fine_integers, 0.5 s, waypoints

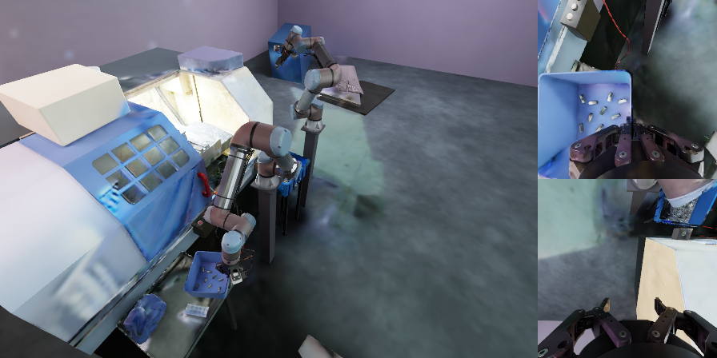R 378 -444 418, 47 1 -88, -2 100 0, 88. L -149 1002 -16, 13 5 -99, -90 -40 -15, 4. Camera -584 1388 1117, 36 -64 -68, -87 -50 0
37774,-44385,41814,-313,26515,121,8759,-14869,100184,-1633,-25339,16432,-1273,433

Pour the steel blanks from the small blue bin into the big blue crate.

37775,-44385,41816,-313,26514,121,8760,-18343,90138,5367,-26257,14800,-1157,4
